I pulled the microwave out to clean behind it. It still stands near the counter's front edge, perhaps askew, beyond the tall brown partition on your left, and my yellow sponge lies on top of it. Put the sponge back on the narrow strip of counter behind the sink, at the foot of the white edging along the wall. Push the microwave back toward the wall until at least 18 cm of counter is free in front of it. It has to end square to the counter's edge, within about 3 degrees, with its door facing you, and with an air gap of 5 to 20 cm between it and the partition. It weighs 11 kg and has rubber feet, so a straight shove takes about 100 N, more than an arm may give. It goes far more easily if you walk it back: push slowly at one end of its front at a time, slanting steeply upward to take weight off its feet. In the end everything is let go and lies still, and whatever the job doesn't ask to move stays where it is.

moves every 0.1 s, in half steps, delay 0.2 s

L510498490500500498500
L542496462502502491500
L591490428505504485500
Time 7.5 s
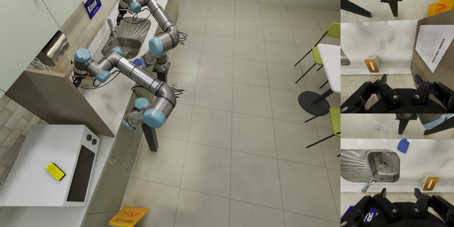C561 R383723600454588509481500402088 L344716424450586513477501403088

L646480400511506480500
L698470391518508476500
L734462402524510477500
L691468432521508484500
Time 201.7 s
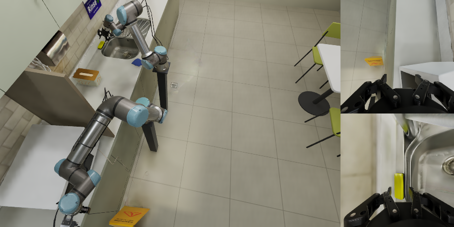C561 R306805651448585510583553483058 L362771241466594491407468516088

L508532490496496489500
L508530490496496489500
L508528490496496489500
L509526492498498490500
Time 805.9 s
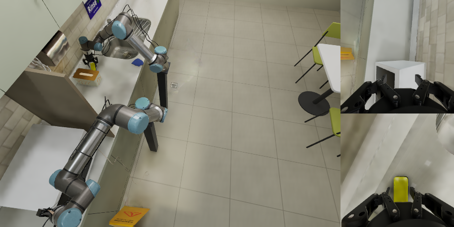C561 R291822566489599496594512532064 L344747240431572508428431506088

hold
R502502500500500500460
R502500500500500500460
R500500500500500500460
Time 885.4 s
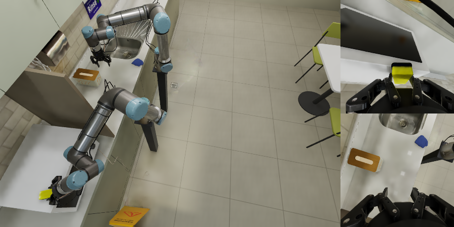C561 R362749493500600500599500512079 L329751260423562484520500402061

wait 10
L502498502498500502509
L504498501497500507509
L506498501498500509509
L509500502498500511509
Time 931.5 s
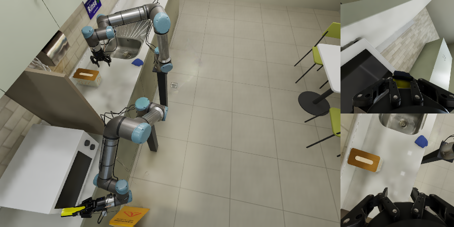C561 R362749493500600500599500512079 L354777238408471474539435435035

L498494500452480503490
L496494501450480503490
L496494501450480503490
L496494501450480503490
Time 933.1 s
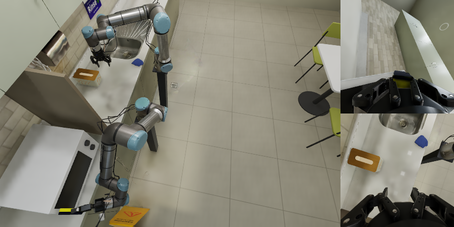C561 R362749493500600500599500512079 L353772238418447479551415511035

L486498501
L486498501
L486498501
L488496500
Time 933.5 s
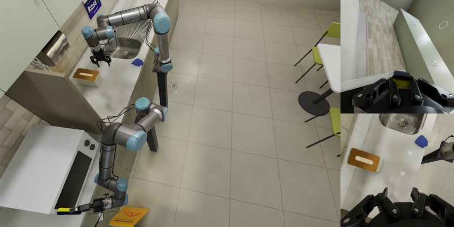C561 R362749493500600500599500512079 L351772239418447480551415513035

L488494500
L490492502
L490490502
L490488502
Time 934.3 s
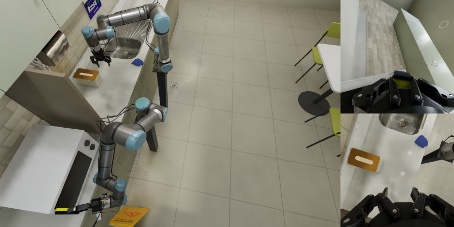C561 R362749493500600500599500512079 L349771239418447480551415513035

L489492504
L491492504
L491492504
L491494506
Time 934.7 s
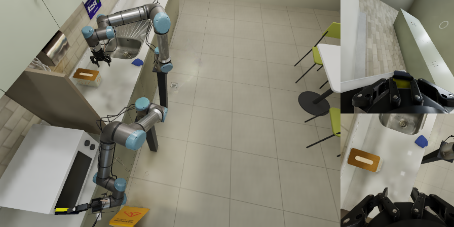C561 R362749493500600500599500512079 L349770239418447479551415513035

L491494506
L491494506
L491494506
L491496506
L491496504
L491496504
L491496504
L491496504
L491496504
L489494506
L489494506
L487492506
L487492506
L485490507
L485490507
L483490507
L483488509
L483490509
L483490509
L483492507
L483492507
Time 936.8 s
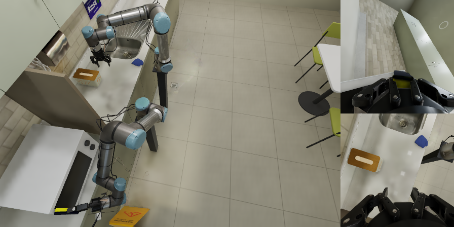C561 R362749493500600500599500512079 L349769239418447478551415513036

L483492507
L483492507
L483494507
L483494507
L485494507
L485494507
L485494507
L485494507
L485494507
L485494507
L483494505
L483492505
L481492506
L480492504
L480490504
L478490504
L478490504
L478490504
L478490504
L478492504
L478492504
L481492506
L481492506
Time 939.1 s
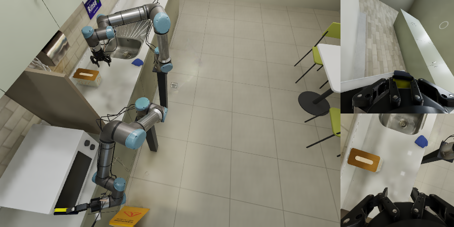C561 R362749493500600500599500512079 L349769239418447478551415513036

L481492506
L481492506
L481492506
L481492506
L481492506
L481492506
L481492506
L481492506
L478492504
L478490504498504500490
L476490502
L476490502
L476492502
L476494504
L476494504
L476496504
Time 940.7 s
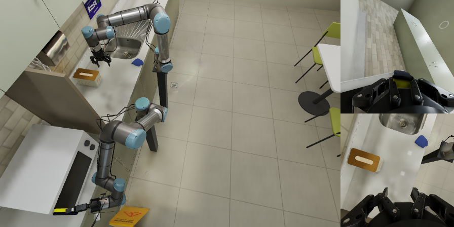C561 R362749493500600500599500512079 L348768238418447479551415512036

L476496504
L476496504
L476498504
L479498506
L479498506
L479498506
L479498506
L479498506
L479498506
L479498506
L479498506
L478498504
L476496504
L476496504
L476496504500504500490
L474494503
L474494503
L474494503
L474496503
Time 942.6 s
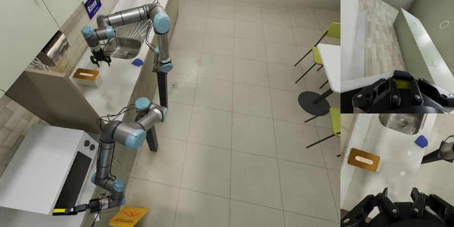C561 R362749493500600500599500512079 L348767238418447480551415512036

L474498505
L474498505
L474498505
L474498505
L474498505
L474498505
L474498505
L474498505
L474498505
L474498505
L477498506
L479498506
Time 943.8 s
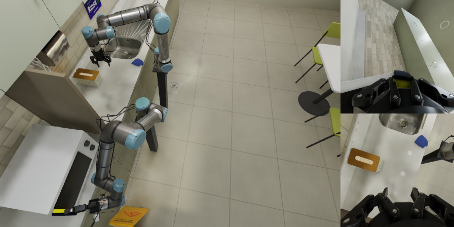C561 R362749493500600500599500512079 L347767238417447480551415512036

L479498506
L479498506
L479498506
L479498506
L479498506
L479498506
L479498506
L479498506
L479498506
L476498504
L476496504
L474496503
L474496503498504500490
L474496503
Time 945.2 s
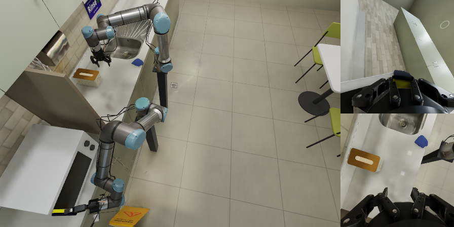C561 R362749493500600500599500512079 L347767238417447480551415512037

L474496505
L474496505
L474496505
L476496504
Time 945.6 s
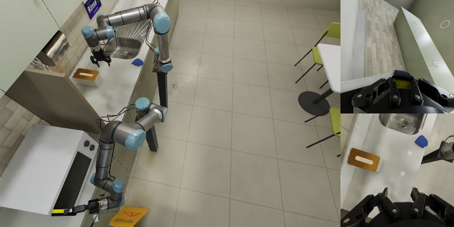C561 R362749493500600500599500512079 L347767237417447480552415512037

L477498506
L477498506
L477498506
L477498506
L477498506
L477498506
L479498506
L477498506
L477498506
L476498504
L476496504
L476496504
L474496505
L472496503
L472496503500504500490
L470496503
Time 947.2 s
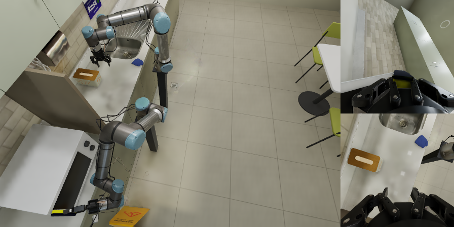C561 R362749493500600500599500512079 L346766237417447481552415512037

L470496503
L470496503
L470496503
L468496504
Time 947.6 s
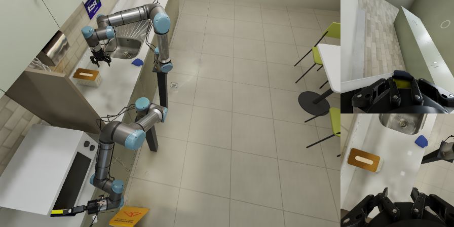C561 R362749493500600500599500512079 L346766237417447481552415511037

L468496502498504500490
L466496504
L468496504
L469496506
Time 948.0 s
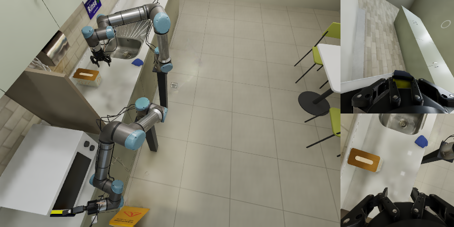C561 R362749493500600500599500512079 L346766237417447481552415511037

L466496504
L466496504
L468498504
L469498506
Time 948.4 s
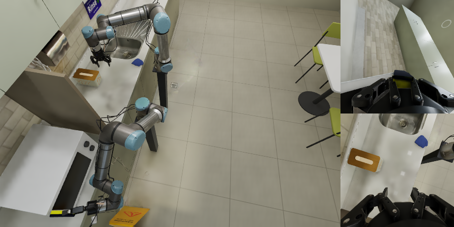C561 R362749493500600500599500512079 L345766236417447482552415510037

L469498506
L469498506
L469498506
L469498506
L470498505
L470498505
L470498505
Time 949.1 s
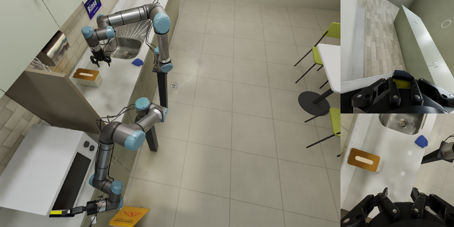C561 R362749493500600500599500512079 L345766236417447482552415511037

L470498505
L470498505
L470498505
L471498507
L471498507
L471498507
L471498507
L473498507
L473498507
L473498507
L473498507
L473498507
L473498507
L475498507
L477498506
L477498506
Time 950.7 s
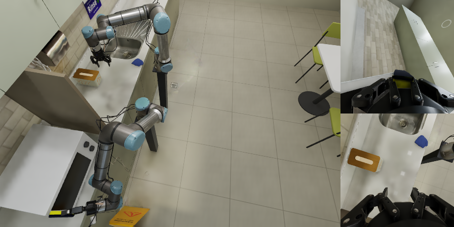C561 R362749493500600500599500512079 L344766236417447482552415511037

L477498506
L477498506
L477498506
L477498506
L477498506
L479498506
L477498506
L477498506
L477498506
L474498505
L474498505500504500490
L474498505
L474498505
L472498503
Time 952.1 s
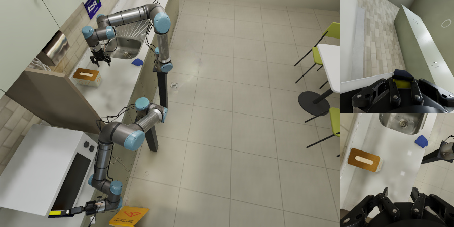C561 R362749493500600500599500512079 L344765236417447482552415511038

L470498501498504500490
L470498501
L470496503
L468496504
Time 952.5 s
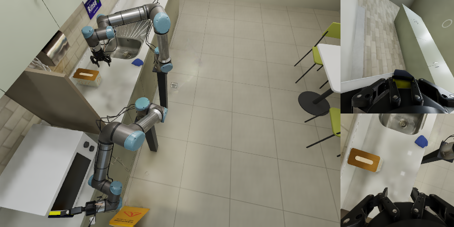C561 R362749493500600500599500512079 L343765236417447483552415510038

L468496502
L466496502
L466496502498504500490
L464496503
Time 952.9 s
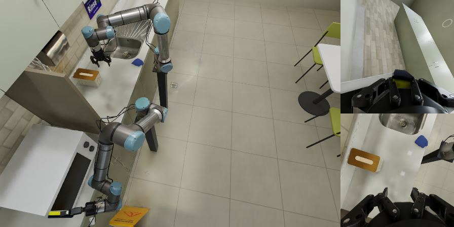C561 R362749493500600500599500512079 L343765236417447483552415510038

L464496503
L462496501
L462498503
L464498505
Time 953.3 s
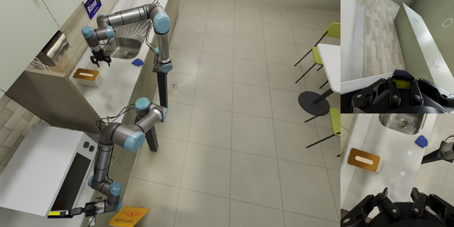C561 R362749493500600500599500512079 L343765235417447484552415510038

L467498506
L467498506
L467498506
L467498506
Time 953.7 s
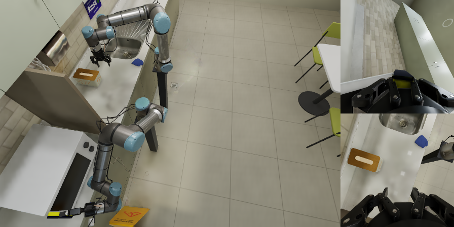C561 R362749493500600500599500512079 L343765235417447484553415510038

L467498506
L469498508
L467498508
L467498508
L469498508
L469498508
L471498507
L471498507
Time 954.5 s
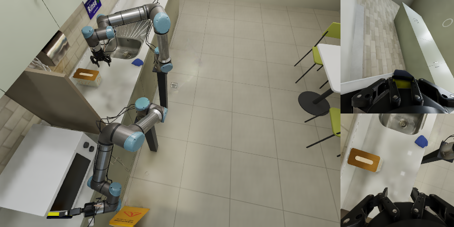C561 R362749493500600500599500512079 L342765235417447484553415510038

L469498508
L471498507
L471500507
L471500507
L471500507
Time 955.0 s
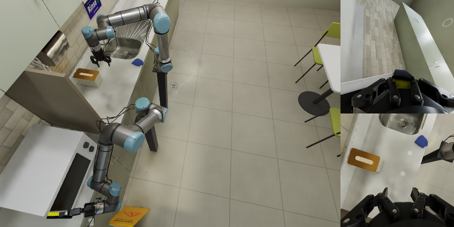C561 R362749493500600500599500512079 L342765235417447484552415510038

L471500507
L471500507
L483500505
L496500503
L496500503
L506500501
L518500497
L518500497
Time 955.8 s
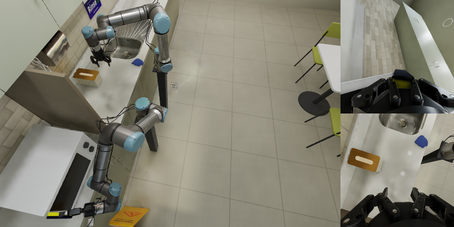C561 R362749493500600500599500512079 L342765235417447485553415510038

L522508498502502498490
L520516498501504496490
L515528503502506491490
L509536506502508491490
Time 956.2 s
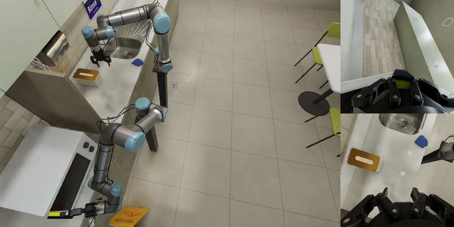C561 R362749493500600500599500512079 L344764235417447486552415510038

L505536507502506491490
L503536508502506491490
L501534508501506492490
L501534506501506492490
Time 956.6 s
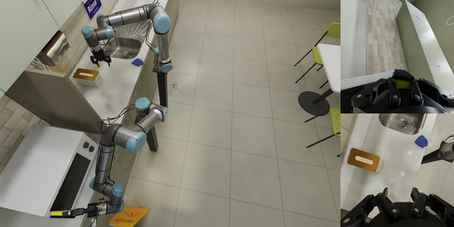C561 R362749493500600500599500512079 L345767235415450487550414508038

L501528504501506494490
L499528504501506494490
L497526505501506494490
L497522505501504496490
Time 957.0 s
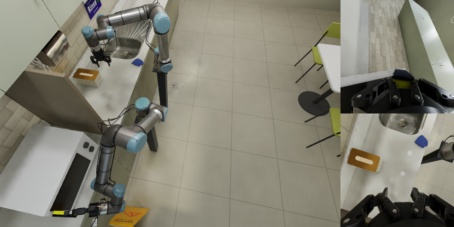C561 R362749493500600500599500512079 L346771236413452490547412506038

L492514503
L489508504
L488506502
L486502503
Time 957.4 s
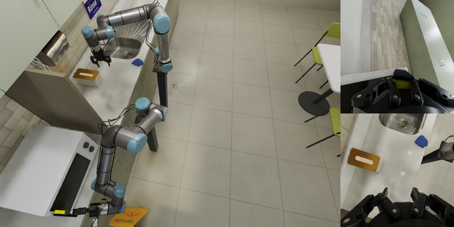C561 R362749493500600500599500512079 L345773237412454491546411505038

L486500503
L488500500
L488498502
L490496502
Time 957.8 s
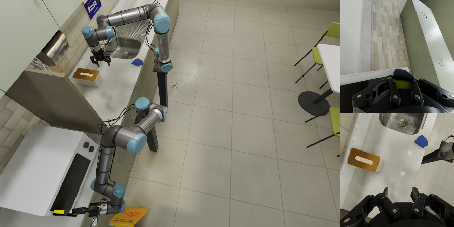C561 R362749493500600500599500512079 L344773237411454491545411505038

L490494502
L490492502
L491492504
L491492504
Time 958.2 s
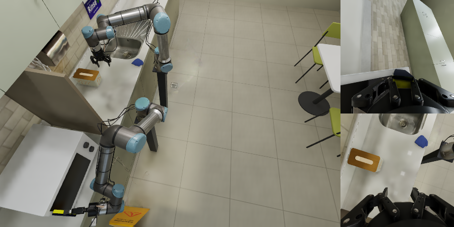C561 R362749493500600500599500512079 L343773237411454491545411505038

L491492504
L489492504
L487490506
L485490507
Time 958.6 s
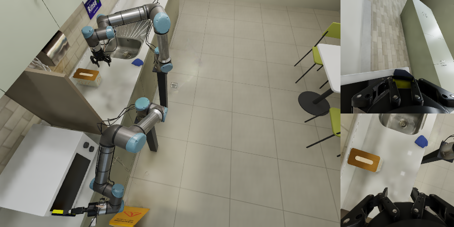C561 R362749493500600500599500512079 L343773237411454491545411505038

L483488507
L483488509
L483488509
L483488509
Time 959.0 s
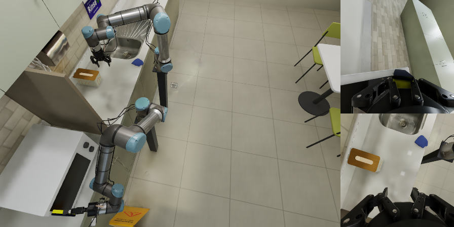C561 R362749493500600500599500512079 L343772237411455490545411505038

L483488509
L483490507
L483492507
L483492507
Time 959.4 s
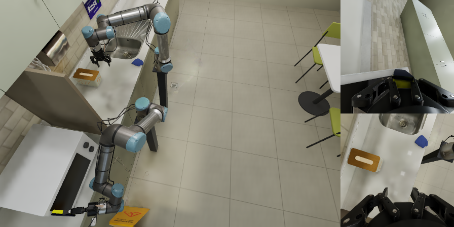C561 R362749493500600500599500512079 L343772237412455490545411505038

L483492507
L483492507
L483492507
L483492507
L483492507
L483492507
L483492507
L481492508
L481492506
L479490506
L478490504
L476490504
L474490505498504500490
L474488505
L472488503
L470490503
L470492503
L470494505
L472496505
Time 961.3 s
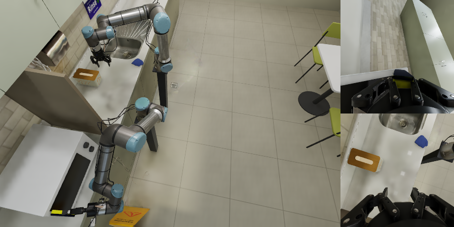C561 R362749493500600500599500512079 L343771237411454491545411505038

L470496505
L470496505
L470496505
L472496505
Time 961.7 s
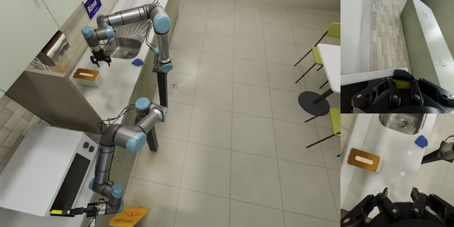C561 R362749493500600500599500512079 L343771237411454491545411504038

L471496507
L471496507
L471496507
L473496507
L473496507
L473496507
L473496507
L471498507
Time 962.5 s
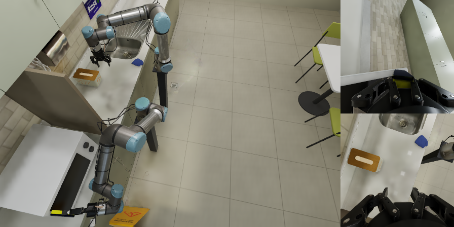C561 R362749493500600500599500512079 L343771237411454491545411505038

L471498507
L473498507
L473498507
L473494507
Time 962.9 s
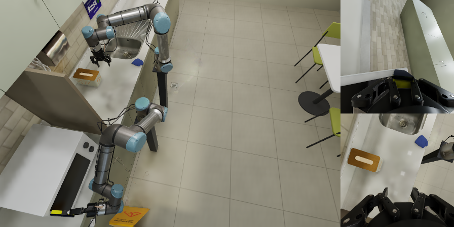C561 R362749493500600500599500512079 L343770237411454491545411505038

L473492507
L473488509
L473486509
L473484509
L474480511
L471480509
L473480509
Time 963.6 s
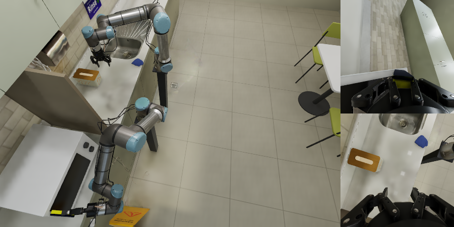C561 R362749493500600500599500512079 L343770237411455491545411504038

L473480509
L476482511
L477486508
L477488508
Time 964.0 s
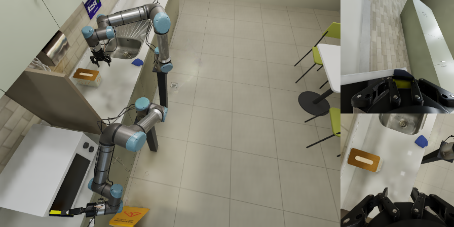C561 R362749493500600500599500512079 L342769237411455491545411504038

L477490508
L477492508
L477492508
L477492508
L477492508
L477492508
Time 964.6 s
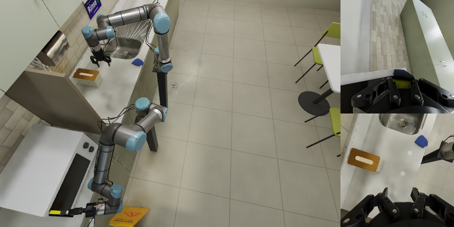C561 R362749493500600500599500512079 L342768237411455491545411504038

L477492508
L477492508
L477492508
L477492508
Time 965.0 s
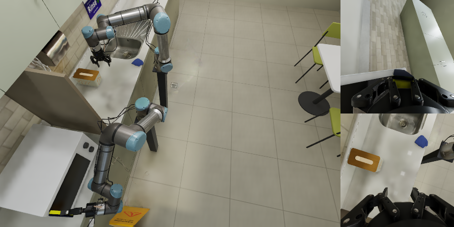C561 R362749493500600500599500512079 L342768237411454490545411504038

L477492508
L477492508
L477490506
L475488507500504500490
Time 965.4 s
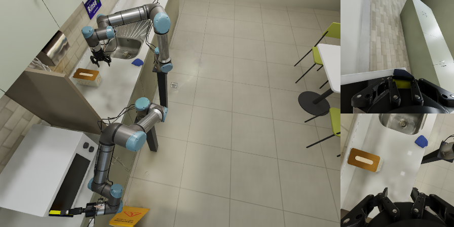C561 R362749493500600500599500512079 L342768237411455491545411504038

L473484507
L472482505
L470480503
L470478503498504500490
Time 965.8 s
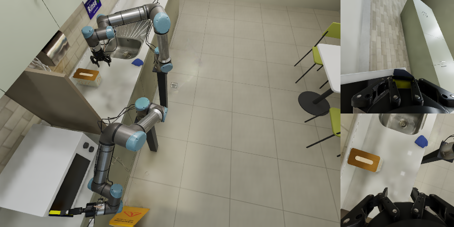C561 R362749493500600500599500512079 L342768237411455491545411504038

L470476505
L470476505
L470476505
L470476503
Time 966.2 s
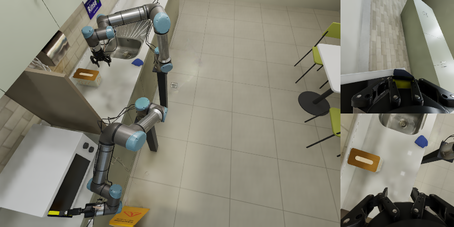C561 R362749493500600500599500512079 L341767236411455491545411503038

L468478504498504500490
L468476504
L466476504
L466476504
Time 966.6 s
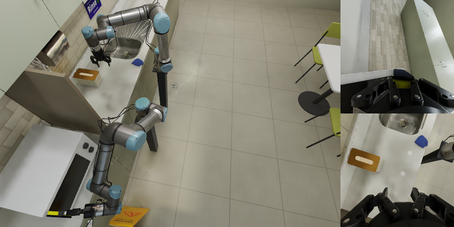C561 R362749493500600500599500512079 L341765236411455492545411503038

L464476505
L464478505
L462478505498504500490
L462476505
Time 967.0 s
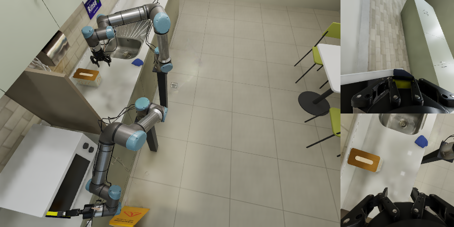C561 R362749493500600500599500512079 L341764236411455492545411502038

L462476505
L460476505
L460478505
L458478506498504500490
